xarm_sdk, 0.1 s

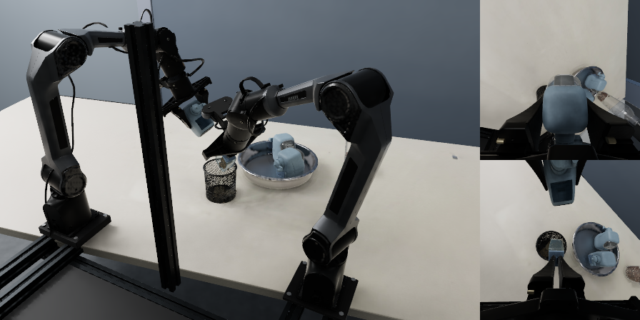R 230 -14 157, 50 39 -77, 76 -62 18, 3. L 331 119 191, 24 -29 -93, 78 -51 36, 60. Camera -594 -331 649, 82 28 -50, 33 -94 0
right.set_servo_cartesian([230.2, -14.0, 156.7, 166.7, -37.5, 58.8])
right.set_gripper_position(29)
left.set_servo_cartesian([331.3, 119.3, 190.8, 158.7, 5.9, 54.6])
left.set_gripper_position(508)

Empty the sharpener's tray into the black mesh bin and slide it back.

right.set_servo_cartesian([229.3, -8.2, 161.4, 146.4, -25.5, 94.9])
right.set_gripper_position(0)
left.set_servo_cartesian([331.1, 119.3, 190.6, 158.8, 5.9, 54.6])
left.set_gripper_position(159)
